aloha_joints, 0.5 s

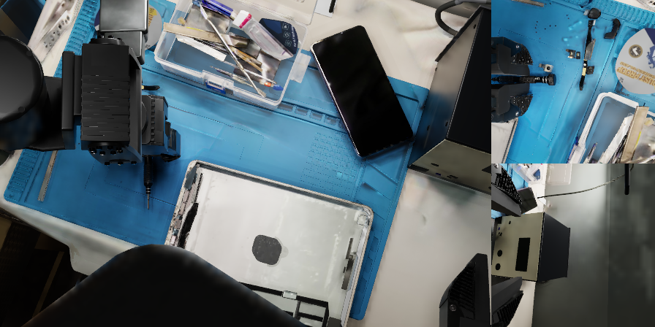R joints 72 -8 -7 -149 -7 -2 4, 268 -226 211, 95 14 -27, 15 -99 2, 82. L joints -32 59 -67 -120 134 10 77, 277 186 15, 0 0 -100, 33 -94 0, 11. Camera 154 16 838, 17 6 -98, 31 -95 0
[-0.566, 1.027, -1.167, -2.096, 2.341, 0.175, 1.338, 0.14, 1.254, -0.148, -0.115, -2.607, -0.124, -0.035, 0.075, 1.00]

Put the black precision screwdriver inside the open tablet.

[-0.593, 1.031, -1.164, -2.117, 2.362, 0.224, 1.362, 0.06, 1.254, -0.148, -0.115, -2.607, -0.124, -0.035, 0.075, 1.00]
